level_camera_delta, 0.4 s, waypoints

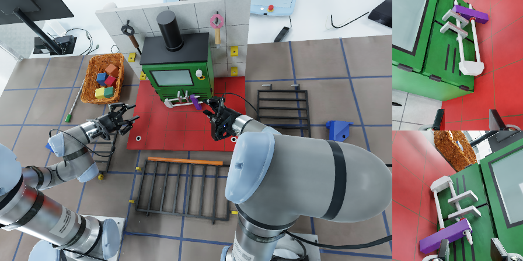R -79 725 407, -68 33 65, 8 -85 52, 46. L -386 741 418, 63 45 63, 4 79 -61, 49. Camera 895, -15 91 38, 99 16 0

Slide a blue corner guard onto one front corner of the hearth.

R500500500500500500501 L336508467448447512510
